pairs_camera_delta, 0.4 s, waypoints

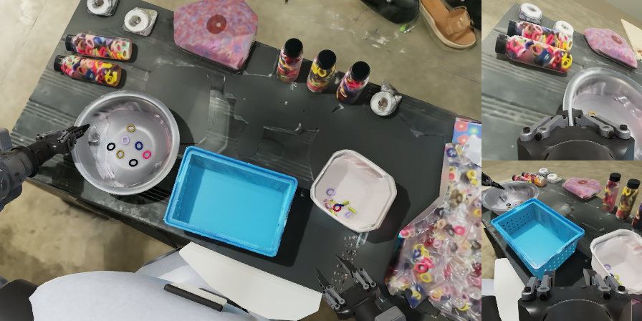R 174 207 1035, -37 -48 80, 87 -48 12, 46. L -368 -81 1243, 49 -45 75, 86 14 -48, 7. Camera 1260, 0 -22 -98

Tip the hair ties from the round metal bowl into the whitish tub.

R: position x=+0 y=+0 z=+0 rotation rx=-0.1 ry=+0.0 rz=+0.0 grip=+1 | L: position x=+14 y=-31 z=-52 rotation rx=+1.8 ry=+1.3 rz=+2.0 grip=-7
